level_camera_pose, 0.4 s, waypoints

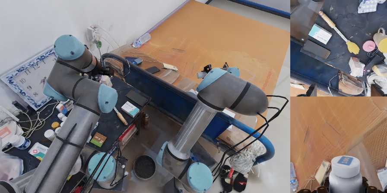R 472 894 824, -19 75 64, 22 67 -71, 49. L -202 571 516, 5 89 46, -100 1 9, 88. Camera 1177, 2 83 56, 100 -2 0
R618724456481575564522567429049 L449643379505589546400501509088

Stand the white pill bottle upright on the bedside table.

R579695436466555576556577470010
